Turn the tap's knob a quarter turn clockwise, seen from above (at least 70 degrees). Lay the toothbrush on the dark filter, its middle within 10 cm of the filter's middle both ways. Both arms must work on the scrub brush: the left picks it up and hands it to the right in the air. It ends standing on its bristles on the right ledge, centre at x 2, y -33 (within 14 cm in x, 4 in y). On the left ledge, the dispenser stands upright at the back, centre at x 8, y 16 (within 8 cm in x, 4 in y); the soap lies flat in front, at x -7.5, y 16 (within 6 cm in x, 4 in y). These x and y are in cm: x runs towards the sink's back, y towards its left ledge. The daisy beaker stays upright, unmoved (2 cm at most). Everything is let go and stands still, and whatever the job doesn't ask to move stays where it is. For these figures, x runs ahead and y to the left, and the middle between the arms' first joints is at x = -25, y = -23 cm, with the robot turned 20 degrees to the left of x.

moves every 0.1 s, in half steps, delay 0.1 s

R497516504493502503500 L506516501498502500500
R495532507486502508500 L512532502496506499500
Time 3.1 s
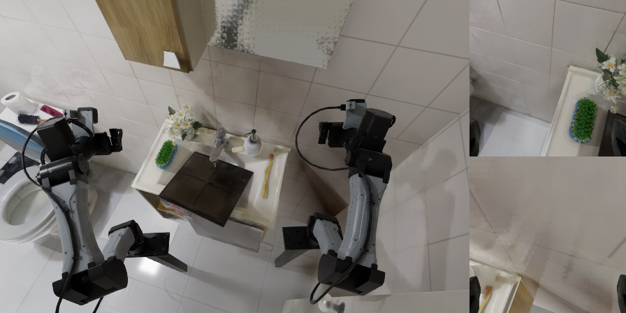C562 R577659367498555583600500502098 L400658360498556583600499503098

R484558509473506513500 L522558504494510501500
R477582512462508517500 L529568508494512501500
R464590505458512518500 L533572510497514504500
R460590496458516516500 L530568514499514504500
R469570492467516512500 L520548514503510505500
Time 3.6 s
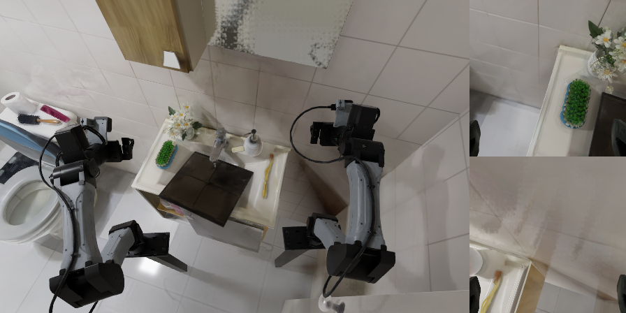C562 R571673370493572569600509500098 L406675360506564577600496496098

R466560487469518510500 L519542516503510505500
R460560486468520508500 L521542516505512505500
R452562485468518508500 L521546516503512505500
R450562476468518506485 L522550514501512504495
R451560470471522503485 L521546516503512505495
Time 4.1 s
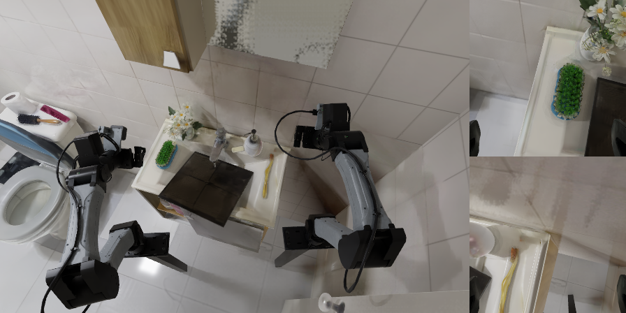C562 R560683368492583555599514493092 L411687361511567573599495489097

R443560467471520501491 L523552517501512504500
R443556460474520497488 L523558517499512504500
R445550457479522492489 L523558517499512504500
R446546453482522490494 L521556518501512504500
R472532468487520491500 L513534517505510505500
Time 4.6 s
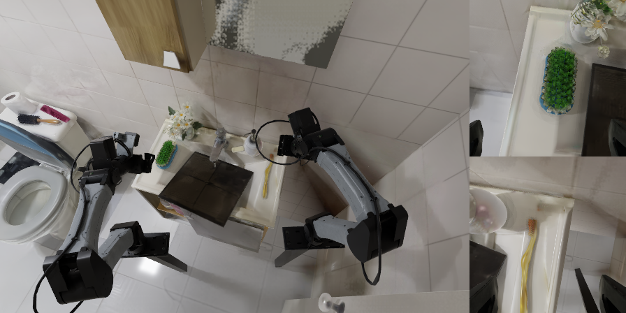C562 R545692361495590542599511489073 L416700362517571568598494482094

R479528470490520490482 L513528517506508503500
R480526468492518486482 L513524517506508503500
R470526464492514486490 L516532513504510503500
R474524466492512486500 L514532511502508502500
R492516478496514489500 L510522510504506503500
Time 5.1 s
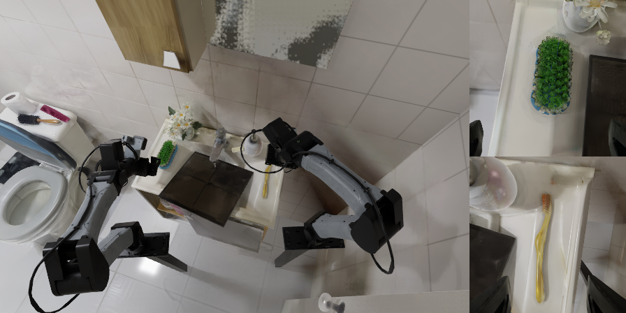C562 R536697355500593538599506484055 L419707363519572566597494478094

R498512481498512489489 L510514512504506503500
R499508485500510490489 L506512509504506503500
R497508485498508489494 L507514507504504503500
R498508487498508489500 L507516505
R500506490498508489500 L507516505502504502500
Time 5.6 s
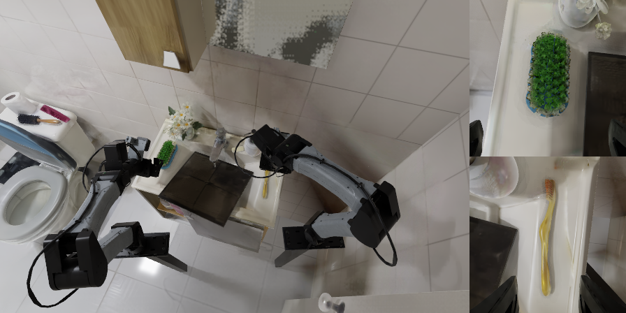C562 R533700352504593536598503481045 L420710363521572566597495475094

R498502489500508492500 L505514507
R496500491500506492500 L503514507502504502500
R499496494502506492500 L503510505
R504494499502504492500 L504508503
R508492502503504494500 L504504503
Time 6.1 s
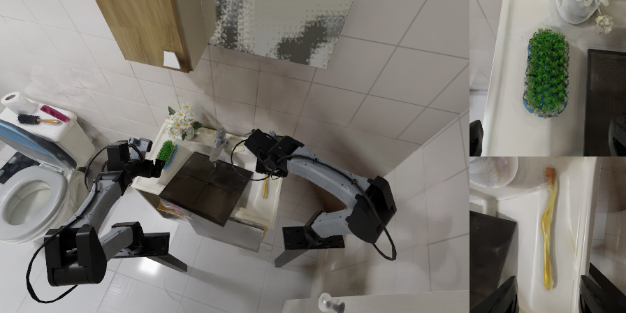C562 R531701350506594534598501480045 L421712364521572566597495475094

R510492502503504494500 L504504503
R508492502503504494500 L502504502
R508492502503504494500 L502504502
R506492501 L502504500
R506496501
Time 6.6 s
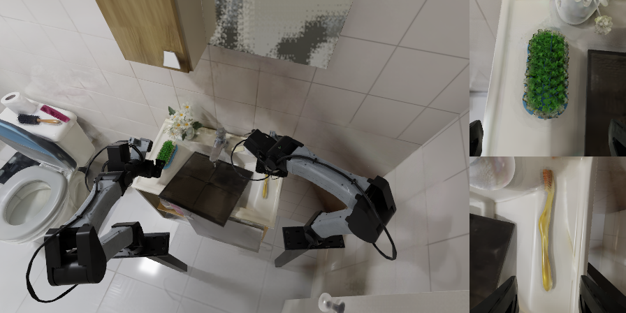C562 R531700350508593536598500478045 L421712364521572566596496474094

R504498501
hold
hold
hold
hold
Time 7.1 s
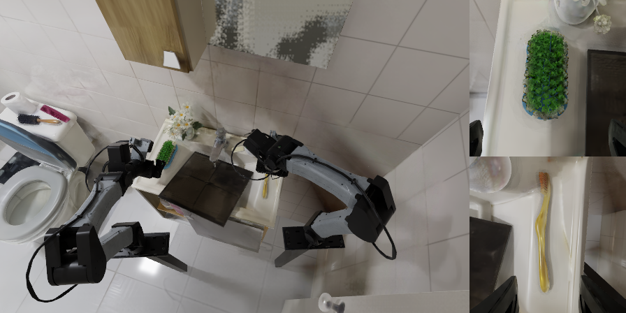C562 R532700350510593536597498478044 L421712364521572566596496473094

R497522506 L501510504502500498500
R495542513500500498500 L502520509
R496570520503500496500 L505532515505502497500
R497590524 L508532522509502496500
R497584526505500497500 L508524524513502496500
R492580533508500500500 L509516528515504495500
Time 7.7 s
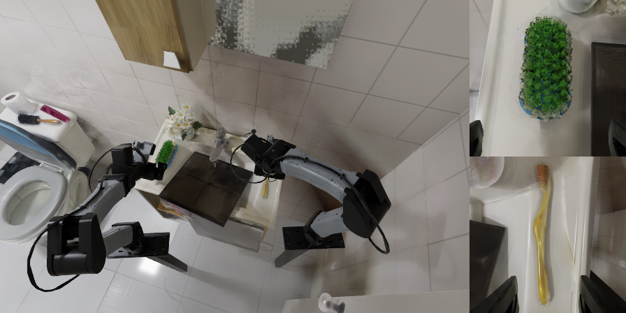C562 R531712352513593534597494477045 L422720365522573565596496473094

R491580537510500500500 L510512533517504495500
R494580533508500500500 L510514533518504493500
R498580530508498502500 L513522537518504493500
R499576528508498502500 L516526546518504493500
R500562522507498503500 L520526557515502495500
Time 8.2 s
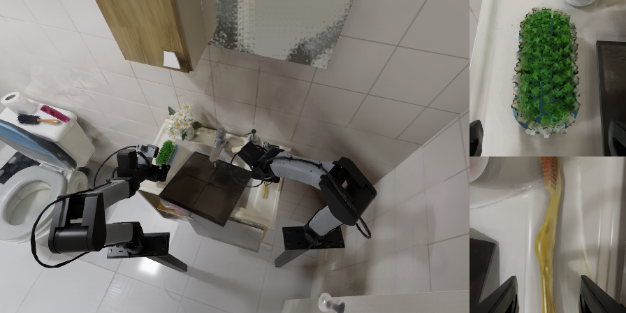C562 R531727356515592536597493477044 L423729369524570568595496471094

R499548518506498503500 L522520565515500495500
R499526514506498503500 L514498554515498495500
R502520511 L507488558517496495500
R507520505 L505482560517494497500
R510520502 L503488549513496496500
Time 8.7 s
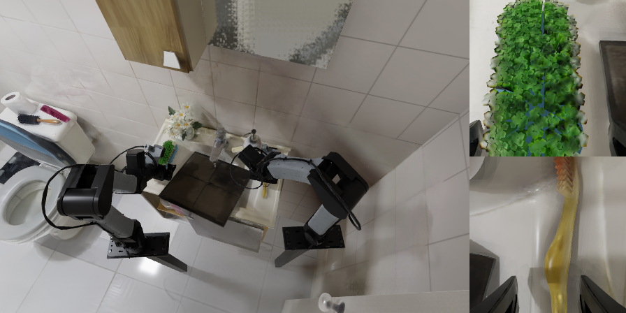C562 R529732358513591539597496477044 L426735375526567569595496468094

R513518498 L502488533509496498500
R513514498498498498460 L497484524509494498460
R513512498498498498460 L498484522507494497460
R513512496498498498476 L499486518505496497460
R513512496498498498486 L499488516505496497460
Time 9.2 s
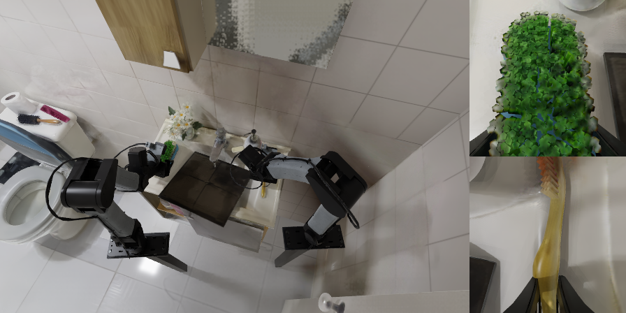C562 R529733359513591539597496477015 L426735377526566571595497469059

R513512494498498498486 L499488516505498497460
R513512494498500498486 L499488514505498497460
R513512494 L498490512504498499460
R512498492 L500476508
R510484492 L499464504
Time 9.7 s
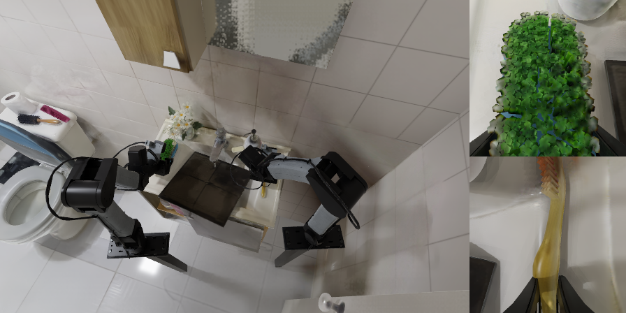C562 R529733359512591540597497478015 L426734379526565572595496470059

R510470490 L500452502
R508456491 L498442498
R503458496 L499462494
R495464503 L498488487494500501490
R498478502 L499508485490500500490
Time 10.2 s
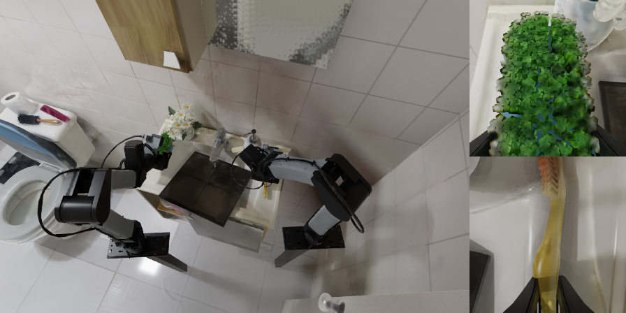C562 R531730357514591538597494478015 L426725381526562575595497470059

R498482502 L499508485492500500490
R495482503 L498504489
R493482505 L499500494
R493484505 L499498496
R495488505 L500494498
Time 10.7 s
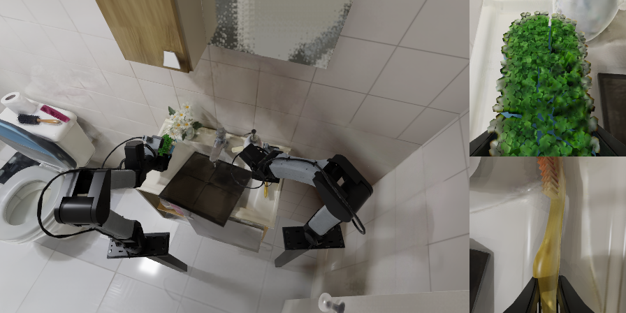C562 R531728357514591538597494478015 L426726379525565572595496470059

R500494502 L500494500
L500496500
hold
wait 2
R494488476
R489476453
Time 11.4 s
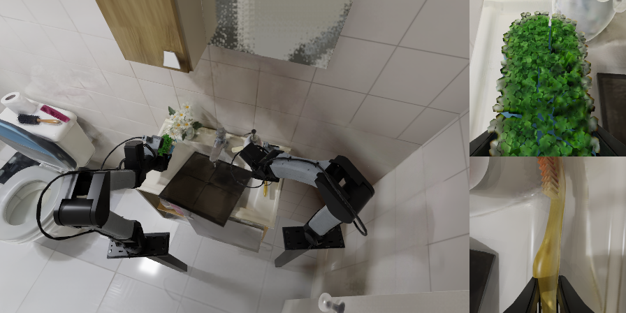C562 R531727357514591539597495477015 L426726379525564572595496470059

R469468437498500500490
R458470431494502499490
R456476434491506496490
R446490453489510496490
R441506470485512493490
